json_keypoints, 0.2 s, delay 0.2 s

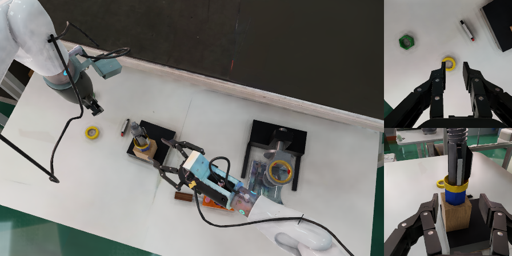R 440 139 146, 37 90 -23, 93 -38 0, 56. L 517 325 178, 14 5 -99, -63 -77 -12, 25. Camera 232 5 931, 34 7 -94, 20 -98 0
{"right": {"points": [395.8, 30.9, 173.9, 404.8, 153.2, 145.6, 474.9, 124.7, 145.9]}, "left": {"points": [500.8, 320.0, 296.5, 502.9, 308.4, 175.0, 531.2, 342.6, 180.5]}}

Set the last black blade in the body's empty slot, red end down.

{"right": {"points": [391.8, 33.8, 169.5, 402.5, 155.6, 139.5, 472.5, 125.8, 139.8]}, "left": {"points": [504.9, 300.0, 244.1, 511.8, 284.4, 123.3, 529.1, 324.8, 127.1]}}
